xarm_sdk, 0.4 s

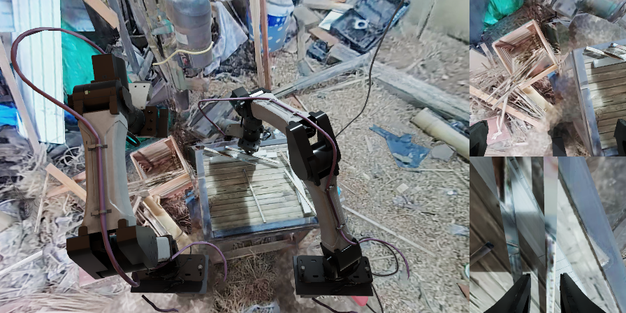R 387 -3 56, 0 1 -100, 95 -30 -1, 20. L 279 271 315, 46 -1 -89, -1 -100 0, 90. Camera -152 38 869, 53 1 -85, 1 -100 -1
right.set_servo_cartesian([386.8, -2.5, 56.0, -179.6, -0.6, 72.4])
right.set_gripper_position(192)
left.set_servo_cartesian([279.0, 270.5, 315.3, 179.8, -27.5, -0.4])
left.set_gripper_position(850)

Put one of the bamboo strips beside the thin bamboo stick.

right.set_servo_cartesian([388.5, -3.8, 36.4, -179.8, -0.8, 71.9])
right.set_gripper_position(184)
